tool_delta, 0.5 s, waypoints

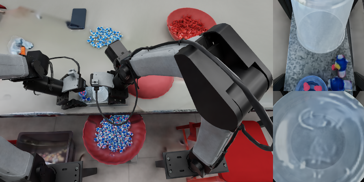R -81 563 257, -48 87 -6, -11 1 99, 79. L -182 562 249, 69 72 7, 11 0 -99, 77. Camera 578, 4 90 43, 100 -4 0

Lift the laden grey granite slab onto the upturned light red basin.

R502500498500501502489 L501499499501500500490
